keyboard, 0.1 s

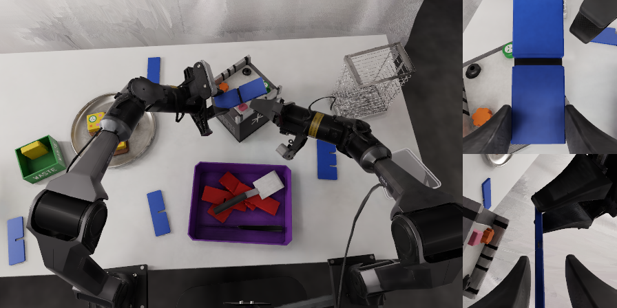R 47 653 384, -87 19 46, -34 -90 -28, 27. L -42 675 411, 70 64 32, 28 18 -94, 42. Camera 906, -2 93 38, 100 2 0

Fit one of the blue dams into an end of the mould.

R> x1 L> x41
